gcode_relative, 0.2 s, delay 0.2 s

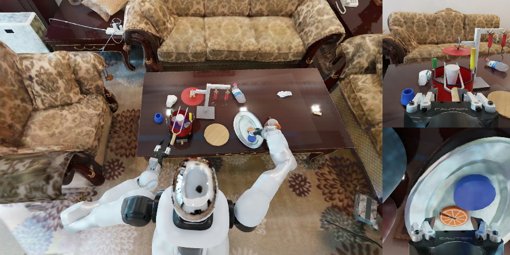R 680 -437 19, 55 23 -80, -40 92 -1, 70. L 432 186 259, 94 -17 -31, -18 -98 0, 39. Camera -91 8 1405, 48 2 -87, 6 -100 1

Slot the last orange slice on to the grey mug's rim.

T1 G91 G1 X-5.0 Y10.8 Z0.3 A-0.4 B-1.1 C-17.6 S70.3
T2 G91 G1 X0.0 Y0.0 Z0.0 A0.0 B0.0 C0.0 S39.5
